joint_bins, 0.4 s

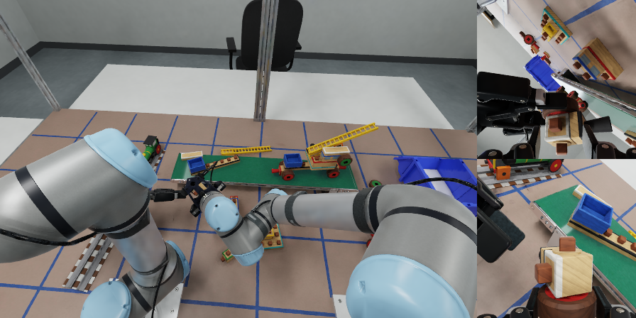R joints 143 -67 113 -178 -109 -8, 378 198 162, 64 29 -71, 67 -66 34, 51. L joints -40 -90 -133 -119 39 -60, 363 272 177, 21 -96 -20, 64 29 -71, 44. Camera -110 57 897, 67 3 -74, 6 -100 1

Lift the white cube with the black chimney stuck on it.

128 128 128 128 128 128 32 124 129 126 131 124 126 128
